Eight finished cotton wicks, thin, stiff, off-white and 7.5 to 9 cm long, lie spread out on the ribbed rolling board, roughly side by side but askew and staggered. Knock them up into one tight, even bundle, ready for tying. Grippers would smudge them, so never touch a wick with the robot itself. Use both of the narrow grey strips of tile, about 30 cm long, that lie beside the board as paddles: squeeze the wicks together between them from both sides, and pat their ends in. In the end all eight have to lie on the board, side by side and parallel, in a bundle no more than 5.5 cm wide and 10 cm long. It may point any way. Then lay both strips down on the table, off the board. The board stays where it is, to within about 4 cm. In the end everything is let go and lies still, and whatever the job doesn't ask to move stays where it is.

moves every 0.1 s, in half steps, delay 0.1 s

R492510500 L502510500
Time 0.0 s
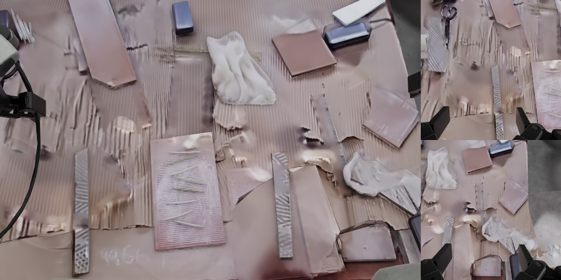C553 R599650389498587550600501502088e589607238 L415656378498590544600499507087e443605232

R485520503496500501500 L502518498498500500500
R468540506494500501500 L504536499494498499500
R459548510491500502500 L506546499492498500500
R445566511489502502500 L510562500490498500500
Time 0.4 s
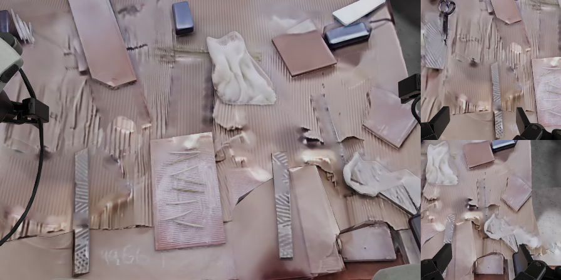C553 R595655390498589546600501502088e589605240 L415661378498591542600498507087e443604233

R438576512487502503500 L511572498490498500500
R429590516485500503495 L511582498488498500494
R425594517483500503495 L513588499488496500494
R423596517483502503491 L515590499488496500492
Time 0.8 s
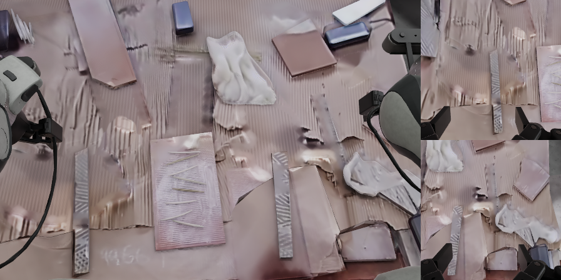C553 R580675392496594535600503502083e590595252 L418679376498595532600499509081e442598240

R423594517483502503495 L515588499488498498500
R427596515483502503491 L515588499486498497492
R427598515483500505500 L512588500486496499495
R427598517485500505492 L514590501488496500492
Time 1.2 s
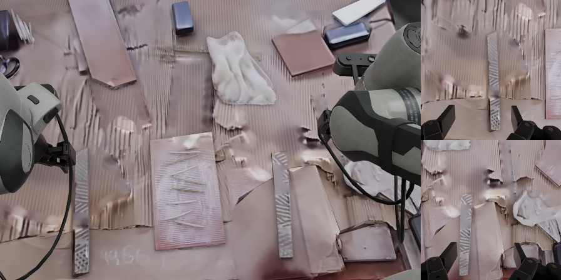C553 R567692394495597524600505500075e590585270 L420695375499597524599499511074e440591250

R427598517485502505500 L515588499488498500500
R434590515485502503492 L513582499488498498493
R440582514485500501500 L510574502488496500500
R455564511489500502500 L507558504492498498500
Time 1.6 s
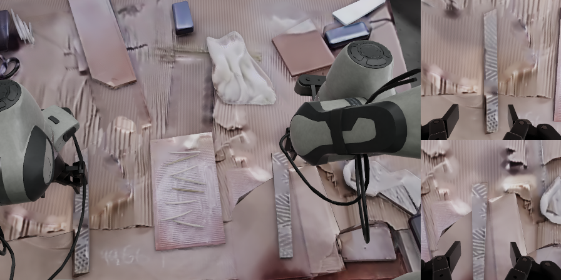C553 R553712396493599513600507499067e585579296 L422713374499599514599499513066e438582268

R461556508491502502500 L508548502494498499500
R474536505493502503500 L504530501496498499500
R483524505 L504522501
R489510502 L504510503
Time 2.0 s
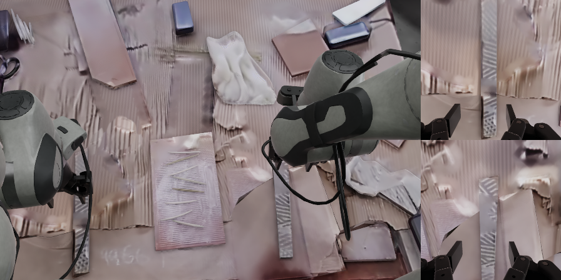C553 R547723398492599507600508498065e581579311 L424722374499600510599499514064e436579281

R494504499 L502504500
hold
hold
hold
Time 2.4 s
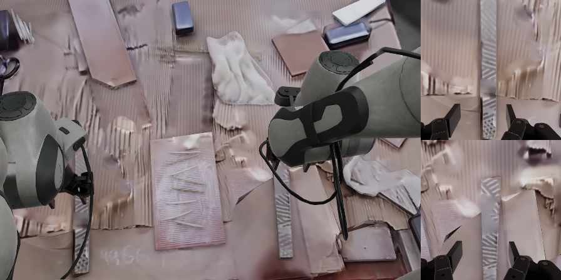C553 R546723398492599507600508498065e580580314 L424723374499600510599499514064e436579285

R500520502 L501518504
R499538504 L501538506
R498562508 L502564511
R496566509498500502500 L501570513
R496552509 L500554512
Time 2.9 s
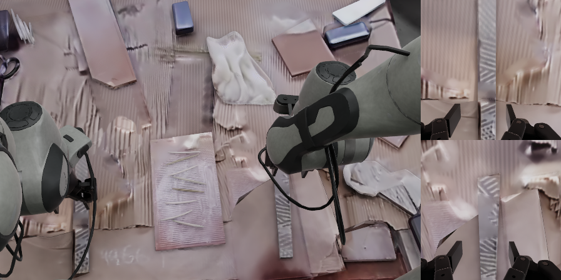C553 R546732398492599507600508498065e579581320 L424731375500600510599499514064e435579295

R496542507 L498544510
R497534505 L496534507
R497534504 L499536506
R495530505 L499530506
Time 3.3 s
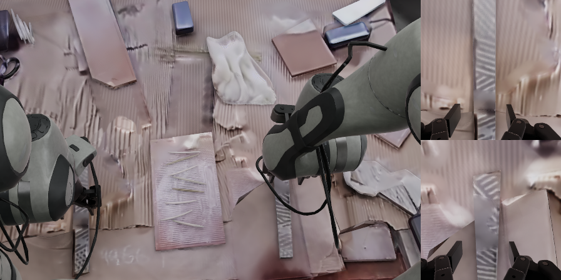C553 R545740399491599506600509498065e577585330 L424740377499600510599499514064e433580309

R497522504 L499522504
R498516502 L497516504
R498512502 L497514504
R498514502 L497514504
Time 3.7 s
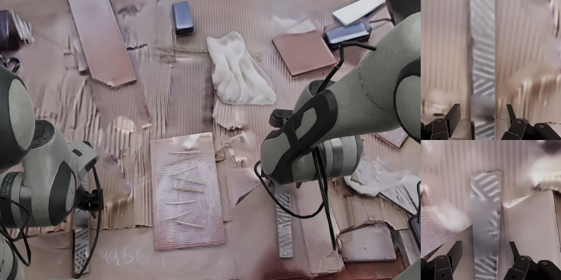C553 R545744400491599506600509498065e576587335 L424744377499600510599499514064e431582316

R498516502 L498516502
R498514502 L498512502
R498510502 L498510502
R498506500 L500508502
